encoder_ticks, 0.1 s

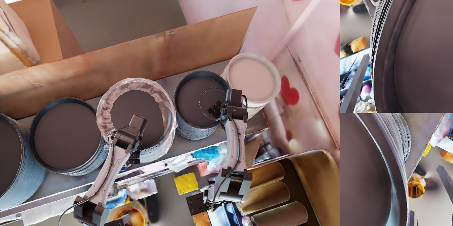R joints -26 95 78 -63 -3 40, 307 -386 393, 19 -2 -98, -90 -41 -16, 98. L joints -41 113 105 -78 -3 -109, 302 1 407, 8 0 -100, 93 -36 7, 98. Camera 95 -90 1545, 26 -8 -96, -29 -96 0
1754,3125,2930,1335,2010,2508,98,1584,3339,3243,1160,2019,804,98

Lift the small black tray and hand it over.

1755,3129,2933,1324,2017,2511,98,1582,3348,3247,1135,2020,797,98
